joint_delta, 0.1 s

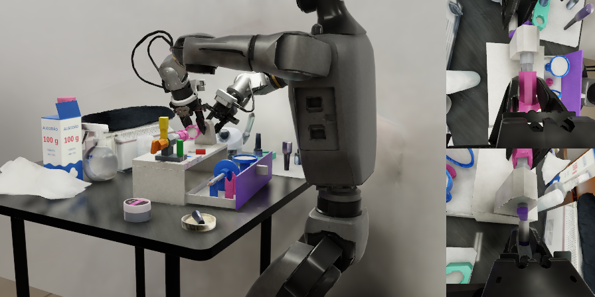R joints -62 -56 76 44 29 -40 47, 359 -137 97, 30 65 -70, 86 13 49, 16. L joints -97 23 -86 37 -57 47 -55, 325 -43 123, -7 -47 -88, -98 -14 15, 24. Camera -322 1008 340, 47 -86 -21, -88 -48 1

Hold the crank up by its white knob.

R500500500500500500500497 L499491500512502499497476
